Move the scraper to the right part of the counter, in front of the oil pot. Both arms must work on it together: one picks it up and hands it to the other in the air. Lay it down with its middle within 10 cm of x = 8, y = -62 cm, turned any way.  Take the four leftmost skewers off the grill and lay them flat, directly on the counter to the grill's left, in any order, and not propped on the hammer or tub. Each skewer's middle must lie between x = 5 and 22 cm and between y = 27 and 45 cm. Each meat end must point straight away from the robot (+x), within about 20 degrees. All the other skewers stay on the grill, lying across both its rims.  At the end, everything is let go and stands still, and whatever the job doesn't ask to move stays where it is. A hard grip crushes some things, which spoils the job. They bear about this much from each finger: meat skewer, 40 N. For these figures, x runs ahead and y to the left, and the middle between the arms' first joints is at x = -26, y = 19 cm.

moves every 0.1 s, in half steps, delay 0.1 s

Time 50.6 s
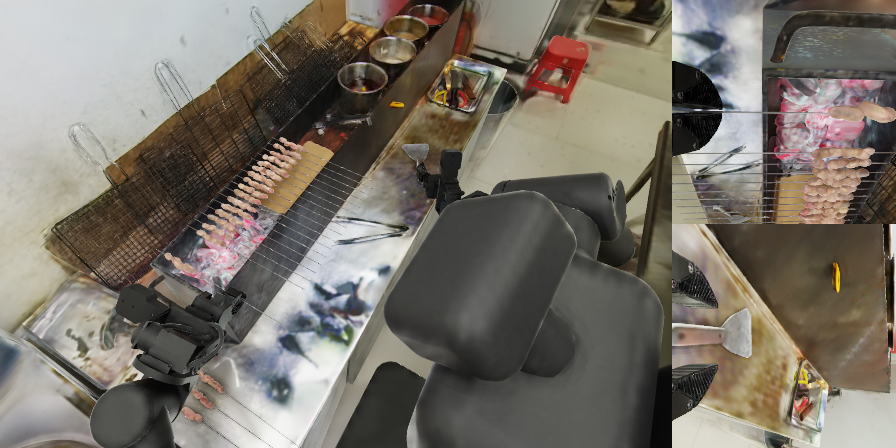C556 R574728460500539592600500500050e619660344 L446687325513578561541440568003e461654213

L457528371474500515498
L487566393473500517498
L507596415469498519498
L539620444470500516498
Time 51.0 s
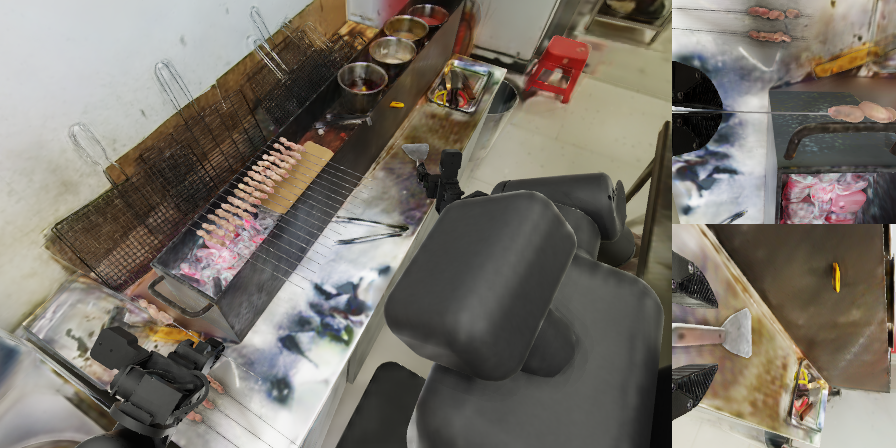C556 R574728460500539592600500500050e619660344 L441699303501590544547460579003e462651201

L550626463471502515498
L559630473472502512498
L558630475472500512498
L556628476473500514498e535538519
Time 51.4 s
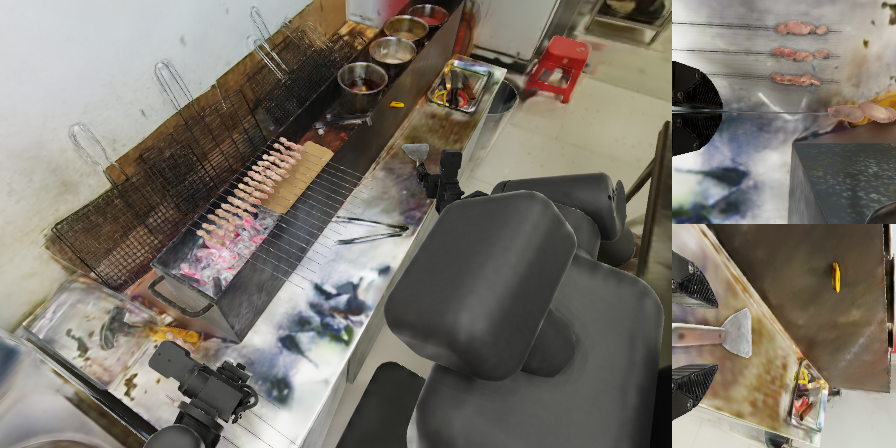C556 R574728460500539592600500500050e619660344 L449724296489596525550483585003e469658201

L557628473473500514498e536538524
L544612479481502508498
L533598487487502502498
L510572490493498500498
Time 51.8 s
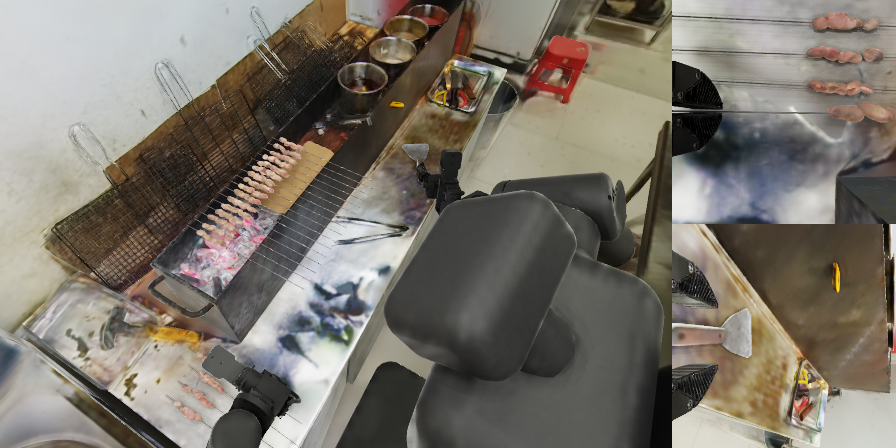C556 R574728460500539592600500500050e619660344 L456747292482598512551499586003e475664205

L509556496
L502532496500500500523
L503514498500500500523
L502502499500500500519
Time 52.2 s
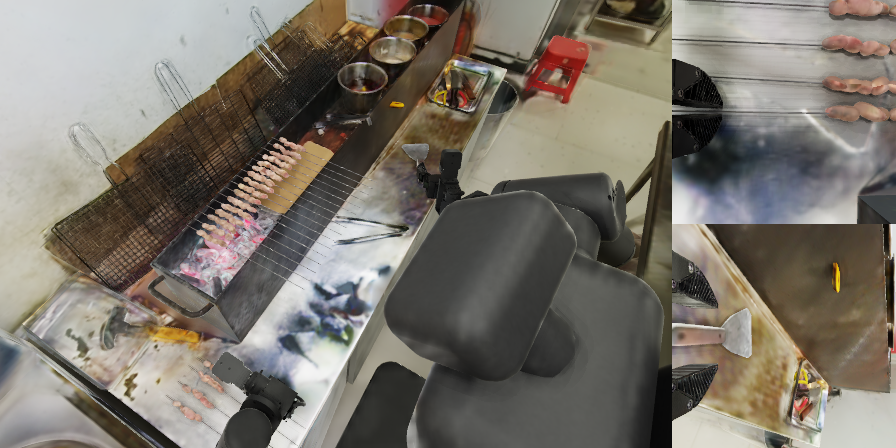C556 R574728460500539592600500500050e619660344 L457754292482598511551500586012e477666207

L502502499500500500507
hold
hold
hold
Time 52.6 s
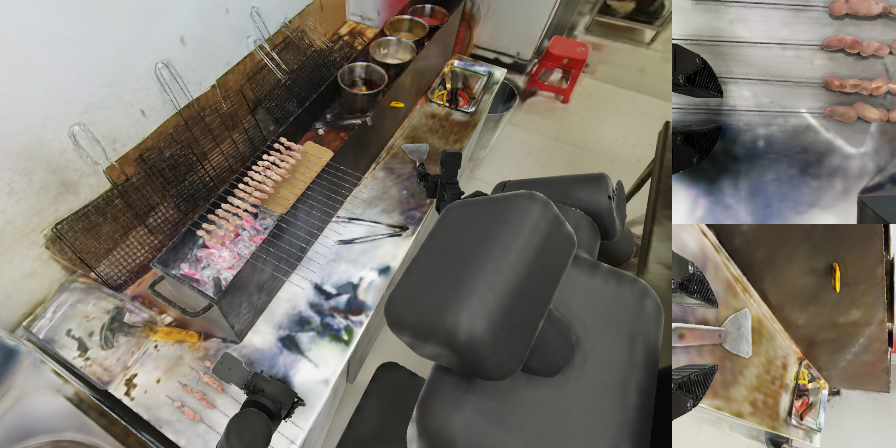C556 R574728460500539592600500500050e619660344 L457754292482598511551500586024e477666207

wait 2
L502470499
L502440499
L506412498
L513398494
L517408493
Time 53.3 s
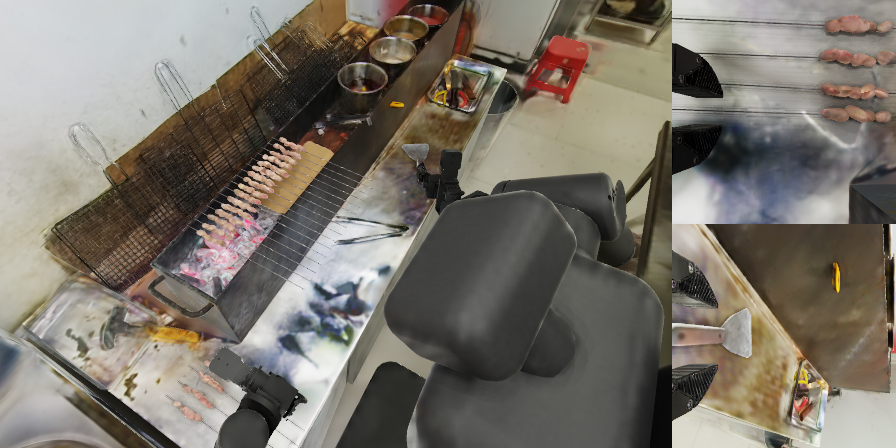C556 R574728460500539592600500500050e619660344 L460739291482598510551500586024e475664204

L516422491
L511458495
L502486499e489492495
Le490492500
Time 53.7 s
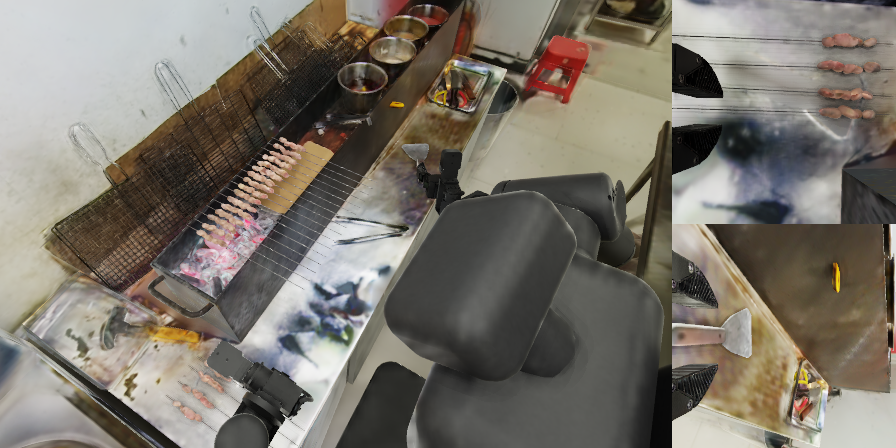C556 R574728460500539592600500500050e619660344 L462729289482598511551500586024e475662201

hold
L499498503
hold
hold
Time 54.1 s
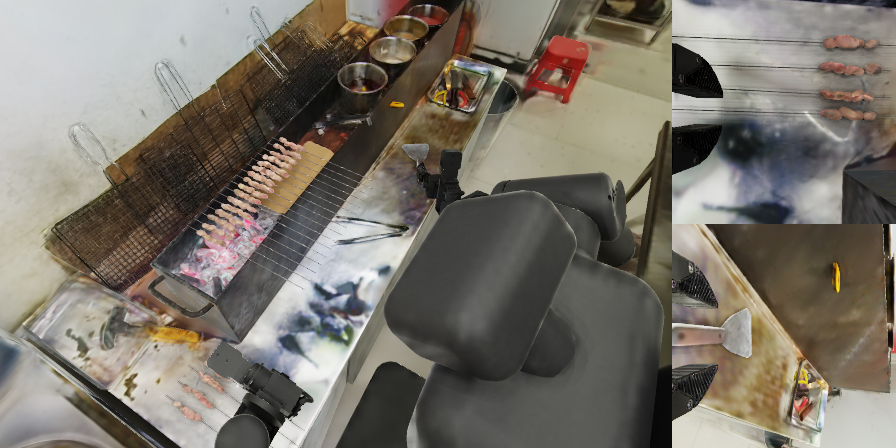C556 R574728460500539592600500500050e619660344 L462729289482598511551500586024e474662200

hold
hold
hold
hold
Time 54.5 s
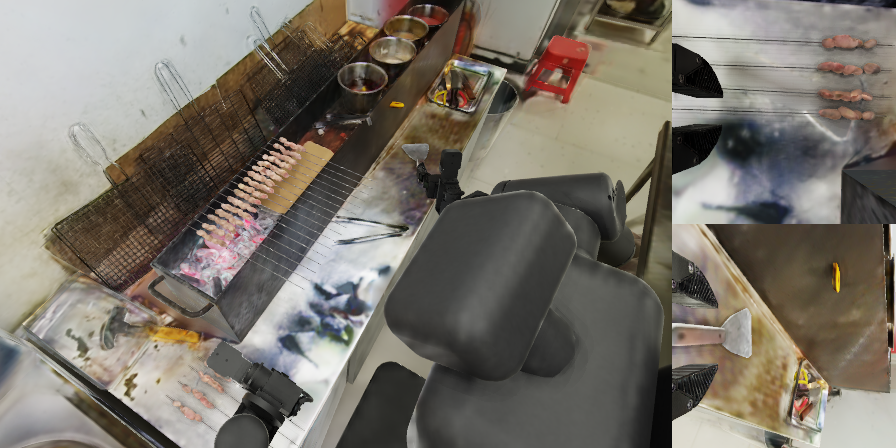C556 R574728460500539592600500500050e619660344 L462729289482598511551500586024e474662200

hold
hold
hold
hold
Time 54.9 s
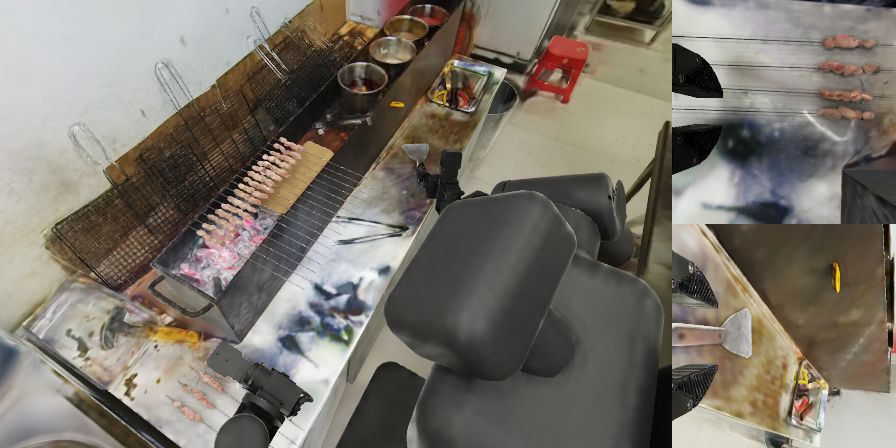C556 R574728460500539592600500500050e619660344 L462729289482598511551500586024e474662200

hold
hold
hold
hold
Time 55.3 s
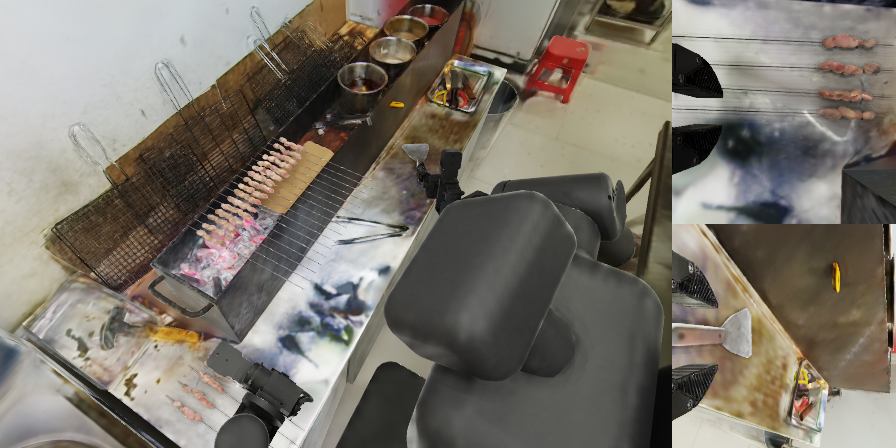C556 R574728460500539592600500500050e619660344 L462729289482598511551500586024e474662200

done
